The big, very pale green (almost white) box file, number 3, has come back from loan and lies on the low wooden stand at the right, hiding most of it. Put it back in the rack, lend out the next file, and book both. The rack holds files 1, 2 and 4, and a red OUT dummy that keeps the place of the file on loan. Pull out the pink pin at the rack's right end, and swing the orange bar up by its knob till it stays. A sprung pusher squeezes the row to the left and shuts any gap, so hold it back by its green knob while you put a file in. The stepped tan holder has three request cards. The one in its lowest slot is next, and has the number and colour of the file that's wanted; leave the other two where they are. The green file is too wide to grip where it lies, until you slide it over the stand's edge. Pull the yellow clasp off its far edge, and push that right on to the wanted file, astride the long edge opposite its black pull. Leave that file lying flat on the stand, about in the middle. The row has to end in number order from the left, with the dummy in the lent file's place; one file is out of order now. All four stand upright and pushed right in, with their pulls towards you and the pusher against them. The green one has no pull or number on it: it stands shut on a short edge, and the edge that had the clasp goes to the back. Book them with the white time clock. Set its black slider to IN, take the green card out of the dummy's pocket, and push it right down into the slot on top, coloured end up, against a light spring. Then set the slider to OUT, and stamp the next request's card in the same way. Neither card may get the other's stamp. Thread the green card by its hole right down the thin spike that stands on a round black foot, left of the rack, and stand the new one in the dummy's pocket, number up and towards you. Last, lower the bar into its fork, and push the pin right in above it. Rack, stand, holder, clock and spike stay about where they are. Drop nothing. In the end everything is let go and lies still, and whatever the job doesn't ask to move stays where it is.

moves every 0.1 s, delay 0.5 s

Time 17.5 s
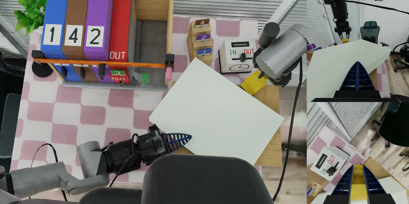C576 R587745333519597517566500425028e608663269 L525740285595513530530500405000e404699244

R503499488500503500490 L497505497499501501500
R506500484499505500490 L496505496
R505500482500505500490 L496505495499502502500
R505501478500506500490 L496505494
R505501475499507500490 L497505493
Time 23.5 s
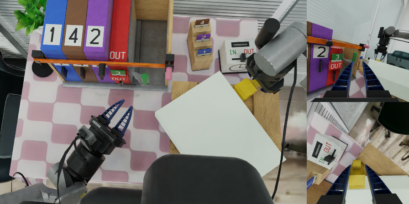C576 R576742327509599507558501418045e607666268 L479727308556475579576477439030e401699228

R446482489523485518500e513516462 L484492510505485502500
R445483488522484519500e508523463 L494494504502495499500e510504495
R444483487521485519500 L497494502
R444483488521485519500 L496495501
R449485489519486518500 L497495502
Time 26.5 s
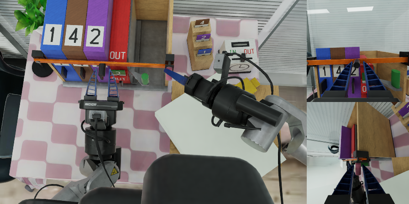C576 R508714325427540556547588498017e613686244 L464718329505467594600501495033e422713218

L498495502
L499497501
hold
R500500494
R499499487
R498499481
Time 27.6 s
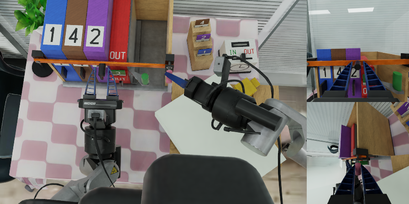C576 R508714322428540556547588498017e613687242 L463717329504466594600500495033e422713218

hold
hold
hold
R499499499500500500504 L500500500500500500494
L500500500500500500494
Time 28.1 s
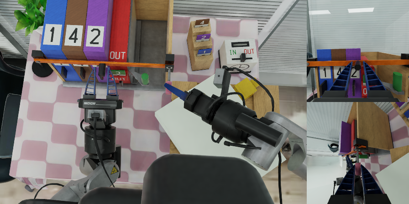C576 R508714315428540556547588498017e614689236 L463717329504466594600500495033e422713218

L500500500500500500488
L500500500500500500488
L500500500500500500488
L500500500500500500490
L500500500500500500494
L500500500500500500494
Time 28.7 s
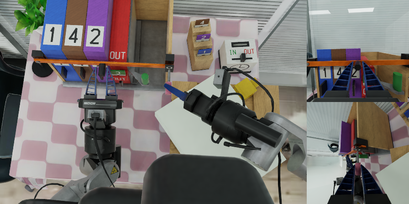C576 R507714314428540556547588498017e614689236 L463717329504466594600500495025e422713218

L500500500500500500494
L500500500500500500504
L500489500
L499479500
L496470500
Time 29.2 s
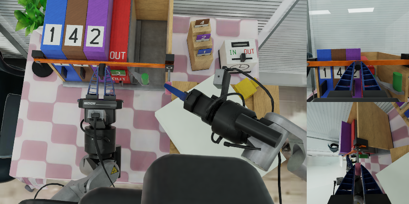C576 R507714314428540556547588498017e614689236 L463717329504466594600500495018e422713218

L494466501
L488462501
L484459502
R501500503 L477457502
R501500505 L472457503e490489483
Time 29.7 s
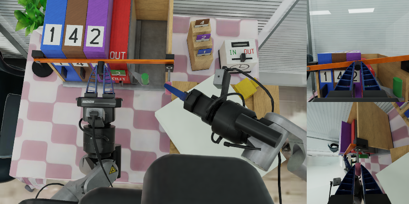C576 R507714314428540556547588498017e614689236 L462711329504466594600499496018e420712216

R501500507 L465460503e487486483
R501500507 L459462504
R501500507 L455469504
R501500507 L455475504
R501500510 L455483504
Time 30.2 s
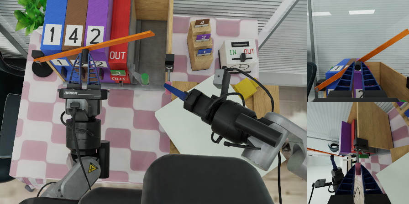C576 R507714315427540556547588498017e614689236 L453689330504466594600499495018e413705210

R501500512 L455488504e484477490
R501500513 L459494504e489481491
R502500513 L462497503
R502500513 L469500503
R502500513 L473502503
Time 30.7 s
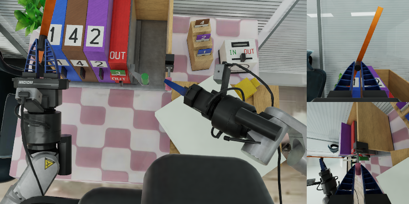C576 R507714318428540556547588497017e613688239 L433674331504465594600498495018e404696205

R501500508 L485502501
R501500503 L496501500
R501499502
R501499502
R501500502
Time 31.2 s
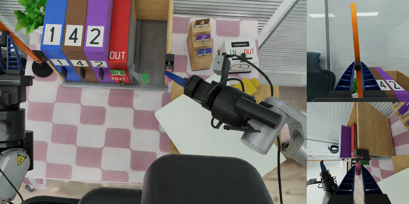C576 R508714324427540556547588498017e613687243 L413672332504466594600498495018e397686202

R501500502
R501499502
R501499502
R501500502
R501500502
R501499502
R501499502
R501500502
R501500502501500500525 L500500500500500501527
R501499502501500500525 L499500500500500501527
R501501501500500500516 L499501500500500500516
hold
R501501501 L500502501
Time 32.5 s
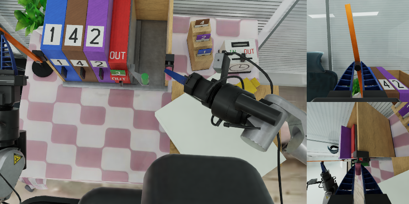C576 R508714325427540556547588498017e613686244 L411672332504466594600499495018e395684202

R502501501 L500502501
R502501501 L500502501
R501501501 L500502501
L500502501
R513495491501500499500 L499510484
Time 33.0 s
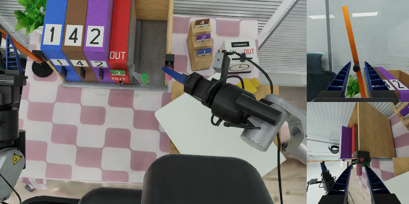C576 R507713325427539556546589498041e613686244 L411672332504465594600500496043e395683202

R524489481502500498500 L498517466
R515499484512498489500 L507533470496500500500
R500510490522495481500 L516543482495500501500
R486516493524494481500 L524551493495500500500
R482520496525494480500 L528556501495500500500
R480522497525494480500 L531556503495501499496
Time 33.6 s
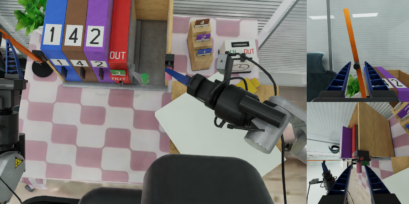C576 R511712323427539557547588499041e614685242 L411673327504464593600500495043e396683200

R481524498524495480500 L531557503495501500500e526535506
R480524498524495480506 L532557504495500500495e529534507
R480524498524494479506 L531558504494500499500
R483523498521495481500 L532556504495501500500
R485521498519496484500 L532557503495500501500
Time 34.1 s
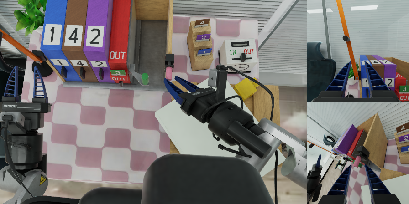C576 R508718320435532569572554543041e609694233 L423700322504473596600500495042e403690197

R492513498509498492500 L529550503495500500500
R498508498e499501500 L526544503496500500500
R500502500 L514523502
L506506501
hold
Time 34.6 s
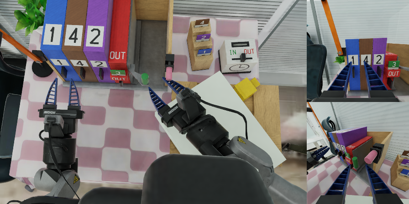C576 R500726320438521575578505563046e598705227 L437728324505482598600500495037e414704203

hold
hold
hold
hold
hold
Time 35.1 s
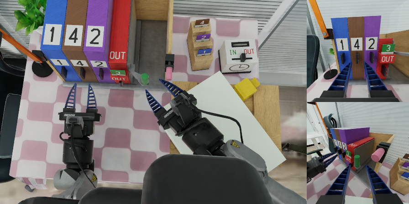C576 R499728320438521576577500564046e595707226 L445742325504486599600500496037e421710208

R494503508 L499499507500501499491
R487505516 L497498515500501499491
R482503520 L498497519500500500495
R481503519 L499497519
R488501511500500500462 L501497520
R495500503500500500462 L501497520
R499500500500500501476 L500498512500500500471
R500500501500500500489 L499500504500500500471
R500500501500500500489 L499501500500500500486
R500499501500500500489 L499501500500500500493
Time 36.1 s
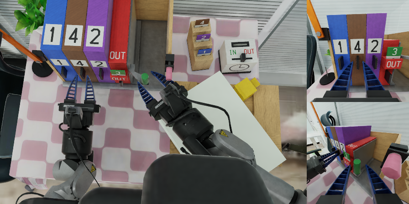C576 R492731327438521576577499563033e590709232 L444741334505486599600499495029e421712213

L499501500499500500493
L499501500499500501493
R508500500
R516500500
R514500500 L498500483
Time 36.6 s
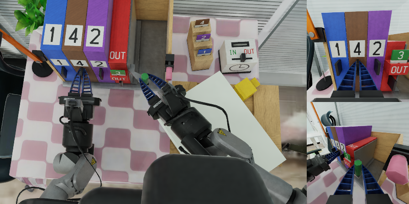C576 R491731327438521575577500564020e589709233 L445740337505485599600499495008e422712216

R508500501 L497499467
R504500501 L495499453
R504500501 L495499448
R504500501 L495500447
R504500501 L495500447e498482465
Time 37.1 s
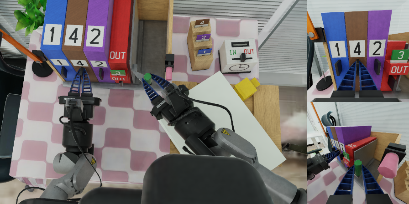C576 R494731327437521575576500564020e591708233 L445740336505486599600500495008e422712214

R503500501 L495499447e500481466
R503500501 L495499447
R503500501 L495499447
R503500501 L496499447
R503500501 L495499447
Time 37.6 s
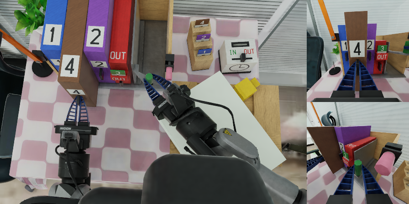C576 R495731327437521575576500564020e592708232 L443739312505486599600500494008e419705199

R503500501 L495499447
R494500502 L496498452
R484500503 L497498457
R478500503 L499499476
R477500503 L500500492
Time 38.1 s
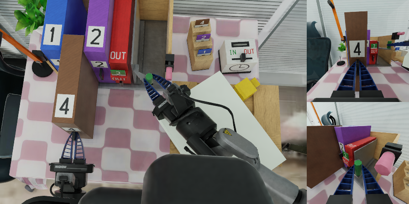C576 R495731327437521575576500564020e592708233 L442738285505486599600500495008e418694185

R478499503
R479499503
R484499502
R490500502
R492500502
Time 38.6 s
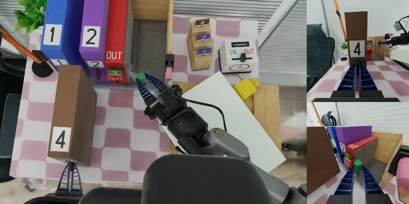C576 R488731327437521575577500564020e587710234 L441738266505487599600500495008e419687178

R491499502
R509499500
R527499499
R538500498 L517500499500501499493
R541500498 L534500498500502500493
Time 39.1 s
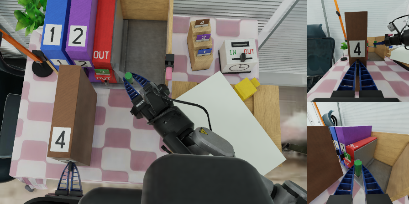C576 R479731328437521575577500564020e580712236 L441738266505487599600500495008e419687178

R542500498 L545500498500503499493
R542500498 L546500499500503499493
R542500498 L545500500500503500493e524509495
R542500498 L542499500500503500493e523508495
R540500498 L523500499
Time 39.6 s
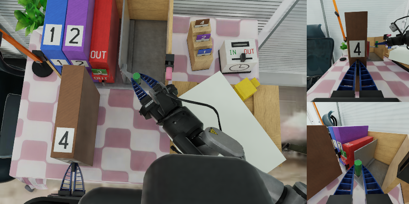C576 R488731327437521575576500565020e586710234 L446737265506486599600500494008e421688177

R539500498 L507501499
R525500500
R512500501
R505500501
R505500501
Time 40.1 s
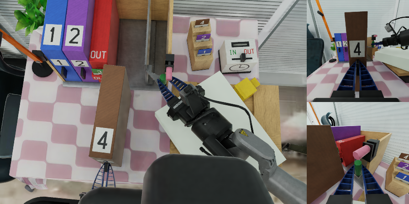C576 R508731326437521575576500565020e601703229 L468737266512486598599500488008e430692175

R504500501
R504500501
R504500501
R504500501
R504500501
R504500501
R504500501
R504500501
R504500501
R504500502 L503499517
R504500501 L507498534
R504500501 L509496545502499499493
R504500502 L511499547502498499493
R504500501 L512500549501496500493
R504500501 L512499549501495500493
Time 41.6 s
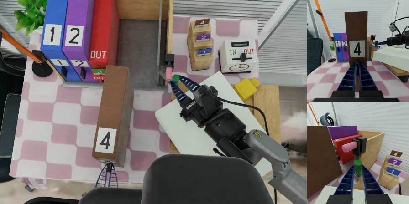C576 R514731326437521575576500564020e605700226 L468738266512487598599500488008e432693176

R504500502 L510498549501497499493
R504500501 L508500550501498499493
R504500501 L505500550
R504500501 L505499550e502520536
R504500501 L504499549e499518538
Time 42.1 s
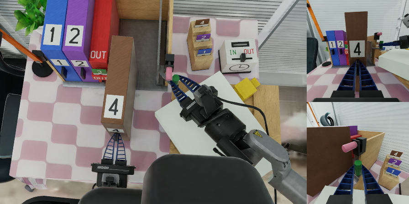C576 R514731326437521575576500564020e605700226 L473738289508487599600500492008e437702183

R504500502 L506499548
R504500502 L504499541
R503500501 L503499535
R503500501 L503500528e498506527
R504500501 L502500523e494505526
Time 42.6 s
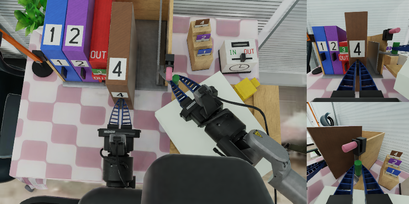C576 R514731326437521575576500564020e605700226 L476739317505486599600499495008e443713200

R504500501 L503500512
R504500502 L502500504
R504500502 L500500500500500500525
R503500501 L500500500500500500525
R503500501 L501500500500500500518
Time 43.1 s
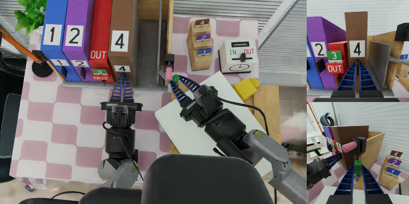C576 R514731326437521575576500564020e605700226 L476739334504486599600499496008e444718213

R504500501
R504500502
R504500502
R503500501
R503500501 L499503485
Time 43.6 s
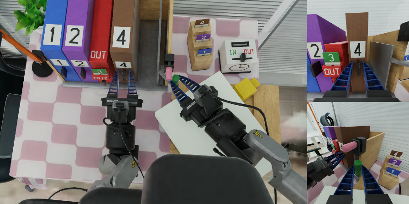C576 R514731326437521575576500564020e605700226 L476739335504485599600499496031e443718215

R504500501 L498505471
R504500502 L495509470
R504500502 L494508475498501500500e485495488
R503500501 L490510484497501501500e482495494
R503500501 L486514491496500501500
R504500501 L475521498494500500500
R504500501 L466528501492500500500
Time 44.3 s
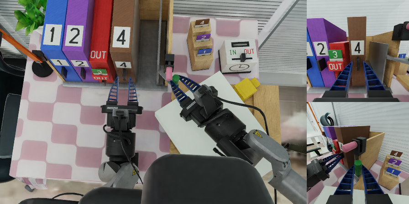C576 R514731326437521575576500564020e605700226 L476740329504485599600499496032e442717212

R504500502 L464529502493499502500
R504500502 L468527502493499501500
R503500501 L482515502496500501500
R503500501 L493503501
R504500501
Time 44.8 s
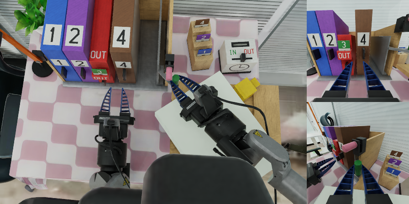C576 R514731326437521575576500564020e605700226 L468747323505492600600499494032e435715209

R504500502
R504500502
R503500501
R503500501
R504500501
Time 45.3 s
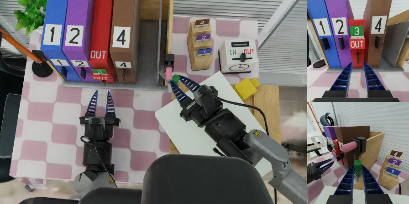C576 R514731326437521575576500564020e605700226 L458756323505499600600500495032e429714210

R504500502
R504500502
R503500501
R503500501
R504500501
R504500501 L501501509
R504500502 L502501517
R504500502 L502499522
R503500501 L501500522
R503500501 L501500522
R504500501 L502499522
R504500501 L501499513500500499468
R504500502 L500499505500500499468
R504500502 L500501501499500500483
R503500501 L500501501499500500493
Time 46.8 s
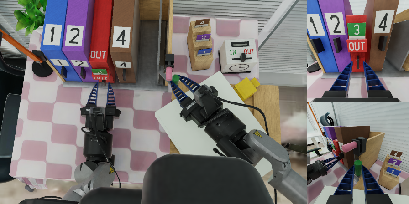C576 R514731326437521575576500564020e605700226 L458756333505500600600500495032e430716216

R503500501 L500501500499500500493
R504500501 L500502500500500500493
R504500501
R504500502
R504500502 L511501499
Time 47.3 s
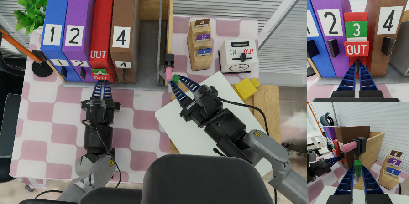C576 R514731326437521575576500564020e605700226 L459756336505500600600500495008e431716219

R503500501 L523501498
R503500501 L530501497
R504500501 L529501497
R504500502 L529500497
R504500502 L530500497
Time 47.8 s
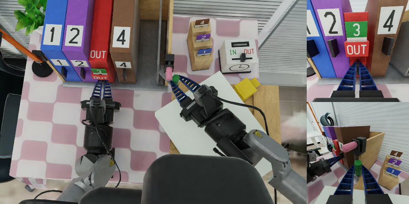C576 R514731326437521575576500564020e605700226 L459756336505499600600500495008e433717219

R503500501 L530500497e512502508
R503500501 L530500497e510502510
R504500501 L508500500
R504500501 L486501502
R503500502 L472501503
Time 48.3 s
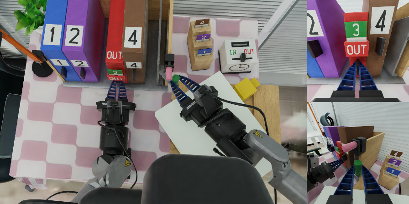C576 R514731326437521575576500564020e605700226 L473756335505499600600500495008e440718220

R504500502 L471501502
R503500501 L471501502
R503500501 L471501502
R504500501 L471501502
R504500501 L471501502
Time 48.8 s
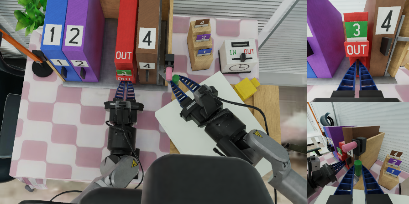C576 R514731326437521575576500564020e605700226 L476756335506499600600500494008e440718222

R503500502 L482501501
R504500502 L494501500
R504500501 L500501499499499500525
R503500501 L500501499499499500525
R503500501 L499500500500500499518e496499503
